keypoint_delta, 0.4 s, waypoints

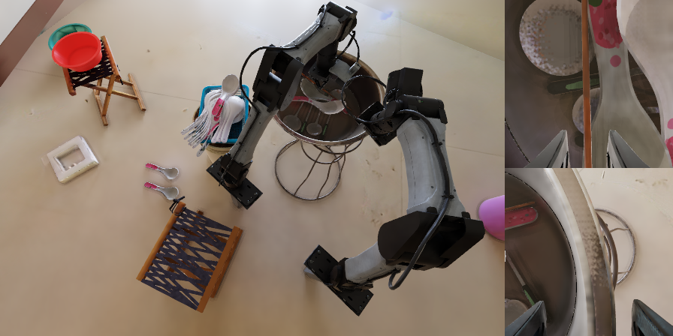R 350 606 356, 15 91 39, 65 20 -74, 55. L 251 666 573, 18 98 -3, -59 8 -80, 27. Camera 1169, 0 94 35, 100 0 0

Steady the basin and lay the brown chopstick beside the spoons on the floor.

R503513501501502494496499501 L503519504496501504489503498
